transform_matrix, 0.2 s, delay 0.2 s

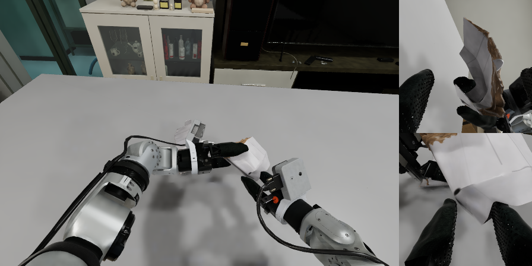R 302 -87 97, 82 48 -30, 50 -87 -3, 30. L 338 -51 128, 18 -98 2, -38 -5 92, 77. Camera 68 32 451, 72 0 -70, 4 -100 3
right matrix: 0.271 0.497 0.824 0.302 0.122 -0.867 0.483 -0.087 0.955 -0.031 -0.295 0.097; gripper: 0.030
left matrix: 0.905 -0.384 0.181 0.338 0.176 -0.048 -0.983 -0.051 0.386 0.922 0.025 0.128; gripper: 0.077

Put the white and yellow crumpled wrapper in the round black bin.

right matrix: 0.269 0.498 0.825 0.302 0.122 -0.867 0.484 -0.087 0.955 -0.029 -0.294 0.097; gripper: 0.027
left matrix: 0.893 -0.420 0.162 0.341 0.159 -0.042 -0.986 -0.057 0.421 0.907 0.029 0.142; gripper: 0.078
